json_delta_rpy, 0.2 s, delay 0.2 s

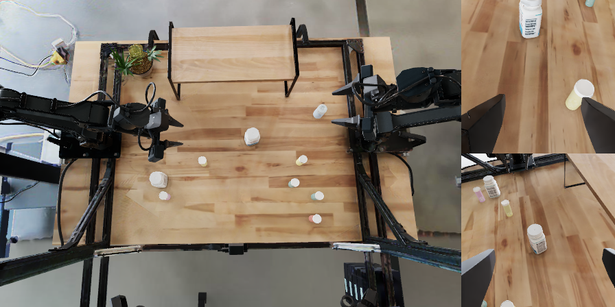R 10 -267 281, 7 87 -50, 98 -15 -13, 80. L -16 171 139, -4 -79 -62, -100 0 6, 55. Camera -261 15 983, 21 0 -98, -2 -100 0

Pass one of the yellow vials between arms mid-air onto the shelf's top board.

{"right": {"position": {"x": -36.7, "y": -10.4, "z": 42.3}, "rotation": {"roll": -0.1, "pitch": -1.4, "yaw": 12.8}}, "left": {"position": {"x": -12.9, "y": -4.0, "z": -4.2}, "rotation": {"roll": 2.1, "pitch": -0.4, "yaw": -3.0}, "grip": 0.59}}
